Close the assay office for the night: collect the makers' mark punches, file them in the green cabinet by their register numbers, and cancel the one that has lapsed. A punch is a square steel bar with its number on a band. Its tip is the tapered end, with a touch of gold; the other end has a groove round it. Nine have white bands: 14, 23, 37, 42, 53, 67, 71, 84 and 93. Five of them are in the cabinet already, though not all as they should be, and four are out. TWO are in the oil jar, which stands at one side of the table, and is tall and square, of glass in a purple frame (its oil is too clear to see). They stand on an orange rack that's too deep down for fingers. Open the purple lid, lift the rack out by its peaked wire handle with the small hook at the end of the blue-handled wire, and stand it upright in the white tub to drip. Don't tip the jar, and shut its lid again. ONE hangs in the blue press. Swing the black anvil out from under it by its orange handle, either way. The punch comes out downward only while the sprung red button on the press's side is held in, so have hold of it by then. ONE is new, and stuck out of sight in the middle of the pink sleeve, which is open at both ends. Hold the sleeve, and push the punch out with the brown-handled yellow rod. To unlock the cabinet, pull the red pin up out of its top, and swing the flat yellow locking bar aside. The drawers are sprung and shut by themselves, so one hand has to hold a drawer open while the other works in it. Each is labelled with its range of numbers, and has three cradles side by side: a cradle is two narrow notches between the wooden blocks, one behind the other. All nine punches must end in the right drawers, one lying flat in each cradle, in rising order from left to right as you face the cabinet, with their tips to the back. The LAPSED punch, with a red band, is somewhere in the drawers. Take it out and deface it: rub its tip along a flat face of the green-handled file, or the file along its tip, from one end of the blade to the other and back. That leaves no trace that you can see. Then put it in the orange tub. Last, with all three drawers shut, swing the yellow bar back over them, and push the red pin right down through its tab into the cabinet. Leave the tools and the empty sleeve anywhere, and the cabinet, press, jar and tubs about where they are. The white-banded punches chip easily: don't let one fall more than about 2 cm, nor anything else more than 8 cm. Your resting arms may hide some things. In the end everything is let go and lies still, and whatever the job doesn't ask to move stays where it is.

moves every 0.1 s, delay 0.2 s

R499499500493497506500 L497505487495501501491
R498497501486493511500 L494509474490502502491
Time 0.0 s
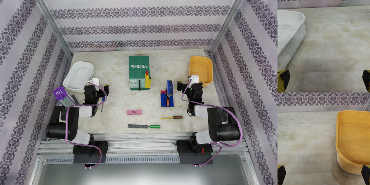C561 R572711388506533594600498494093 L424717387497542591600503502093

R497497499477492518491 L489514454483500501480
R493494496472492523491 L484516441479497500484
R490498492468497524491 L481517436479492497475
R490504488464503523500 L479521433479487494483
R490500487464512518492 L482520440485492497478
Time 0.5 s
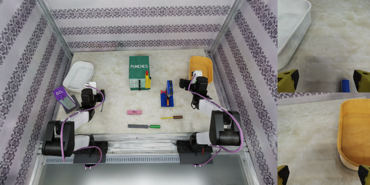C561 R573709390496551586599511499083 L420717376495551586600504504066

R492498487464520513495 L485515447491497500486
R490495485465523502491 L486511456497500502481
R488492483467523491493 L487506463501501502487
R482485486474512477487 L485505468503497499481
R479479488481502467491 L483505469505493496487
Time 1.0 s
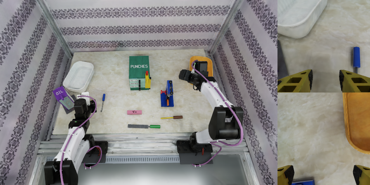C561 R568701392495576565595523480071 L412717357488555583599502514031

R462476490490491470484 L470501471507481494485
R448473493496483476488 L457496473509471493491
R436477485494490495482 L447484480510467499491
R429480479491500512488 L439472486512465507500
R432485471486503512489 L453472493510475510500
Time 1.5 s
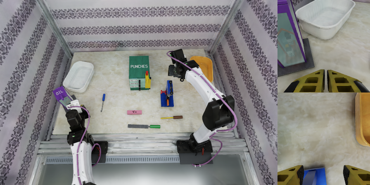C561 R546691393509583555599496489046 L399713347469542585593496535002

R435490464483502508495 L468470499509484511500
R444494468486498497500 L482475502508492508500
R454496473491496489500 L489478502507496507500
R468504486496497488500 L492482502506497505500
R479508498500500489500 L494484502505498505500
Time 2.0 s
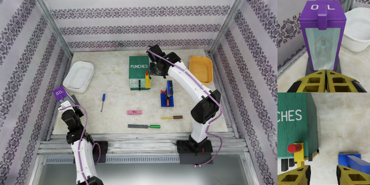C561 R516682386497588548600505498032 L387709344447536577582499557000

R492512507501502493500 L495485502504498504500
R496512513502502498500 L495486502504498504500
R500507510502502499500 L496488501503499503500
R500503508503502500500 L497489501503499503500
R502504505 L498492501
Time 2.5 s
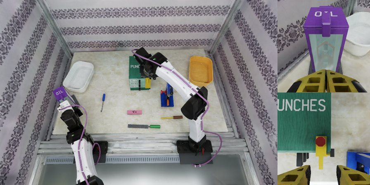C561 R506685385499589547600499503032 L385707344445533577581499558000

R503505504 L499493501
R503503503 L500495501
R503502503 L501497500
R503502503 L501497500
R504502503 L501498500
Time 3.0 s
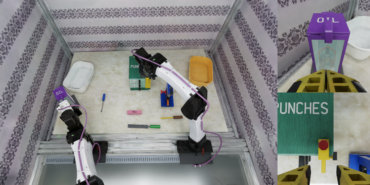C561 R505685386498588548600500503032 L384705344443530577581500559000

R503502502
R502501501
R502501501
hold
hold
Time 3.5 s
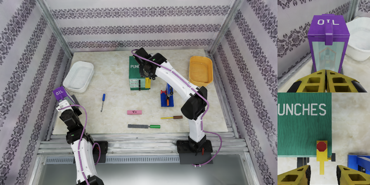C561 R505686387500587549600499502032 L384704344443530577580500559000

hold
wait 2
L500502500
R496506506500499502500 L499502507501502500500
R492512511500499504500 L498501513503504501500
R490515517501499505500 L496498519505504502500
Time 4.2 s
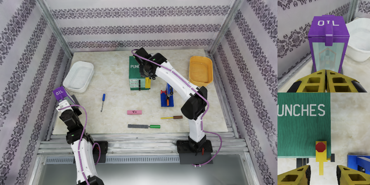C561 R506686387500587549600499502032 L384704344443529577580500559000

R488516519502498505500 L494494523508505504500
R488515515501497504500 L493495521508504504500
R490513510500497504500 L493496519507504503500
R494511507500497501500 L494506512502502501500
R498511505499498499500 L495516507498501499500
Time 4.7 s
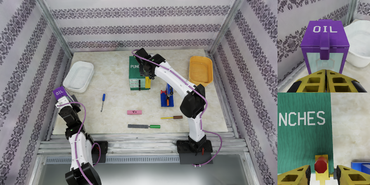C561 R505691393500586551600501499032 L382704350444528578581500558000

R498508503499497499500 L497514503
R497506501499497499500 L499508502
R497502501500497500500 L501503501
R497501500500497500500 L502502501502502501500
R497501500500497500500 L502504500
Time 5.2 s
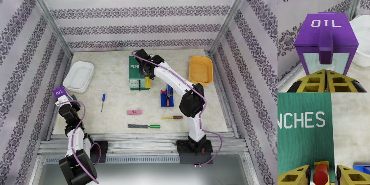C561 R505694394500587550600501498032 L379708353444532577581500559000

R497501500500497500500 L502505500
R497500500 L502507499
R498500500 L502507499
R498500499 L502504499
R498500499 L501502500
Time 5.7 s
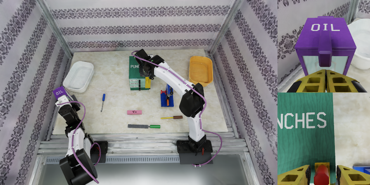C561 R505695395500586551600500500032 L380707353444529578581500558000

R498499499
R499499499
hold
hold
hold
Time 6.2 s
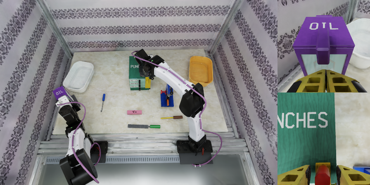C561 R505695395499586550600500501032 L380708353445528579582500557000

hold
R500499500500500500467
R500499500500500500467
R500499500500500500487
R500499500500500500487
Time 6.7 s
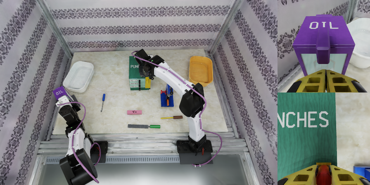C561 R504695395499587550600501501014 L380708353445529579582500557000

R500499500500500500487
R502492497499500499490 L501495497498500499500
R504485495498500498490 L501489496497499498500
R506477494 L502485495493499496500
R507476492 L502476497493500495500
R505484495499500499490 L500474499490500492500
R502491499501500500490 L500479500486500490500
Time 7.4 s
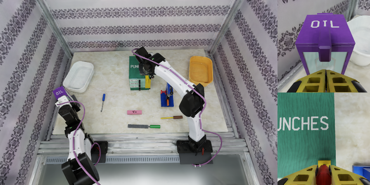C561 R504689395498586551600502501014 L380706352445532578582500558000

R501496500 L499479503484500488500
R501496500 L498479506483500486500
R501496500 L496481508482500486500
R501496500 L494481510482500486500
R501496500 L493482512483501486500
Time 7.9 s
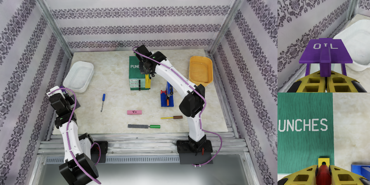C561 R505687394498586551600502501014 L378693355448545573582501558000

R501496500 L493484513483501486500
R501496500 L492487514483501486500
R501496500 L492490515482501486500
R501497500 L491496515482501486500
R501497500 L491500515481500486500
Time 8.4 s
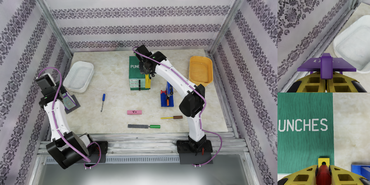C561 R505687394498586551600502501014 L371685365456565562582501558000

R501497500 L493502512482500487500
R501497500 L495503511484501487500
R501497500 L503496498489501491500
R501497500 L510488487493502494500
R501497500 L523491474497508497500
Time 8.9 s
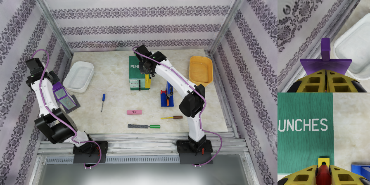C561 R505687394498586551600502501014 L364683375464579549582500558000

R501497500 L530494467500513499500
R501497500 L539499456501517500500
R501497500 L543503453501519499500
R501497500 L532503464501515500500
R501497500 L521502475501511500500
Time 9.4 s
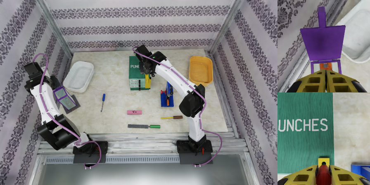C561 R505687394498586551600502501014 L371683365471581551587500549000

R501497500 L513503486499507499500
R501497500 L510503492499504498500
R501498500 L509501495499503498500
L509500495499502498500
L508499495
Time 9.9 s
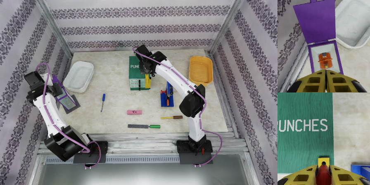C561 R505686394498586552600502501014 L375684358474579555591501541000

L508499495
L507499495
L507501495
L505502496
L503502498
